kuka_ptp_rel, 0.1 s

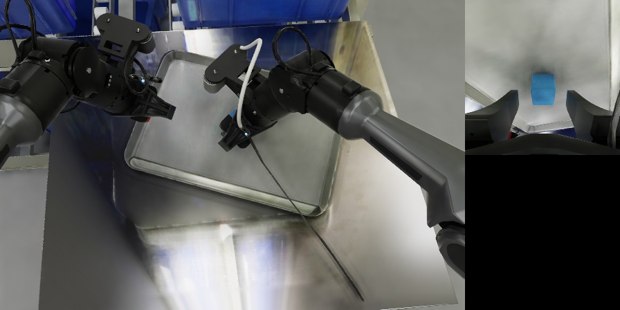R joints 32 124 -100 5 49 -15, 431 -25 52, 28 27 -92, -70 72 0, 67. L joints -17 115 -91 -5 49 11, 451 143 99, 34 -19 -92, 46 89 -1, 38. Camera 99 24 653, 41 -4 -91, -9 -100 0

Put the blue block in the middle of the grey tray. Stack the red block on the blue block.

R: PTP_REL {A1 -1.52, A2 -4.29, A3 5.35, A4 0.04, A5 -1.22, A6 -0.04}
R: GRIP(68.2)
L: PTP_REL {A1 -1.32, A2 0.82, A3 -1.46, A4 0.01, A5 0.78, A6 0.15}
L: GRIP(33.9)
